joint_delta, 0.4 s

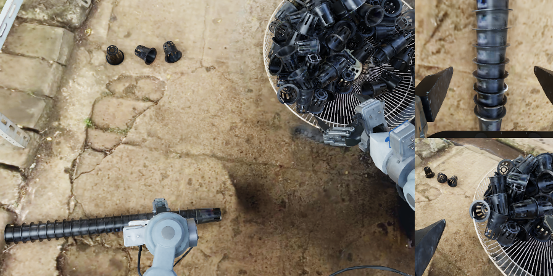R joints -105 44 56 126 46 -34 -7, 419 -331 393, 79 21 -58, 27 -96 2, 101. L joints 77 -89 -8 -102 -79 -16 -77, 299 106 97, 21 10 -97, 97 -14 19, 84. Camera 153 17 1390, 25 -6 -97, -24 -97 0

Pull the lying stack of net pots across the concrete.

L486496508533513491506499
